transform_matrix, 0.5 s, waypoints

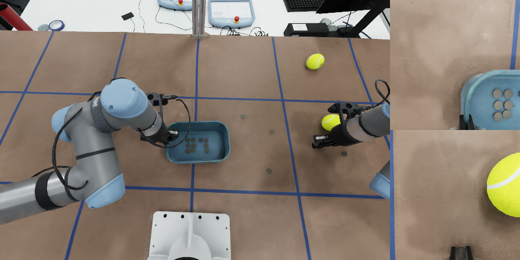R 388 -503 13, 0 0 -100, -1 -100 0, 18. L 372 99 68, 1 -11 -99, 7 -99 11, 7. Camera 199 -14 647, 36 1 -93, 3 -100 0
right matrix: 1.000 -0.012 -0.003 0.388 -0.012 -1.000 -0.001 -0.503 -0.003 0.002 -1.000 0.013; gripper: 0.018
left matrix: 0.998 0.068 0.012 0.372 0.069 -0.992 -0.106 0.099 0.004 0.107 -0.994 0.068; gripper: 0.007

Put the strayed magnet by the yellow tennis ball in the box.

right matrix: 1.000 -0.006 -0.005 0.377 -0.007 -1.000 -0.004 -0.349 -0.005 0.004 -1.000 0.139; gripper: 0.000
left matrix: 0.998 0.068 0.011 0.372 0.068 -0.992 -0.106 0.099 0.004 0.106 -0.994 0.068; gripper: 0.000
